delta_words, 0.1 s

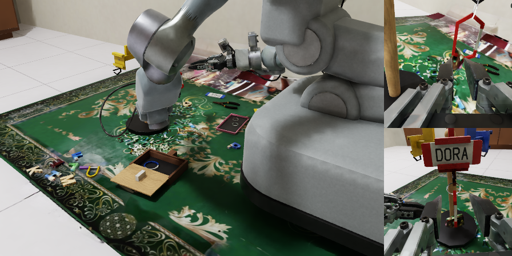R -1 435 1272, -97 17 18, 18 0 98, 37. L -75 504 1229, 11 21 97, 97 -24 -6, 15. Camera 696, 0 48 88, 100 1 0

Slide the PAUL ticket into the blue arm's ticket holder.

R right 0 open 1 L up 1 near 6 tipaway 0 open 1
